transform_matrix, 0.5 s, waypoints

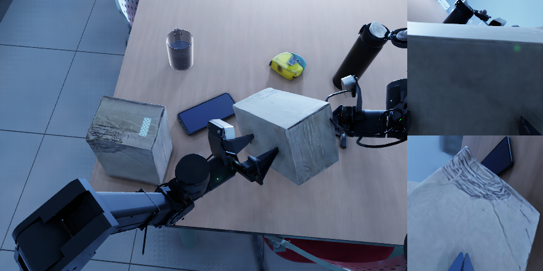R 484 -193 150, 13 91 -40, 20 -42 -89, 0. L 410 -80 148, 66 -75 2, -59 -51 62, 87. Camera 100 9 758, 46 6 -89, 15 -99 1
right matrix: 0.971 0.202 0.129 0.484 -0.034 -0.416 0.909 -0.193 0.237 -0.887 -0.397 0.150; gripper: 0.000
left matrix: 0.455 -0.593 0.665 0.410 0.423 -0.513 -0.747 -0.080 0.784 0.621 0.018 0.148; gripper: 0.087

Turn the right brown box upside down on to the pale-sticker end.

right matrix: 0.980 0.179 0.080 0.480 -0.014 -0.344 0.939 -0.170 0.196 -0.922 -0.334 0.159
left matrix: 0.747 -0.174 0.642 0.412 0.631 -0.121 -0.767 -0.079 0.211 0.977 0.020 0.149
